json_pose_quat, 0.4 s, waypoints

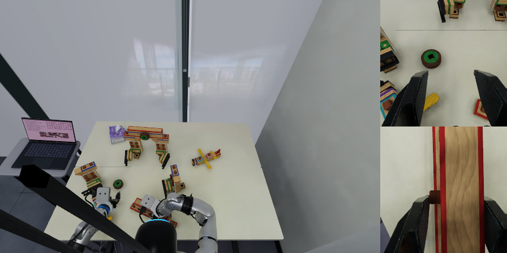R 247 77 63, 22 45 -87, 91 -42 1, 43. L 306 260 149, 86 0 -51, -1 -100 -1, 49. Camera -62 -68 1000, 68 -4 -73, -3 -100 2
{"right": {"position": [0.247, 0.077, 0.063], "rotation": [0.135, -0.814, -0.520, -0.219], "gripper": 0.043}, "left": {"position": [0.306, 0.260, 0.149], "rotation": [0.000, -0.870, 0.006, -0.493], "gripper": 0.049}}

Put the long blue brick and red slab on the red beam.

{"right": {"position": [0.239, 0.081, 0.054], "rotation": [0.140, -0.814, -0.521, -0.215], "gripper": 0.000}, "left": {"rotation": [0.001, -0.870, 0.005, -0.492]}}
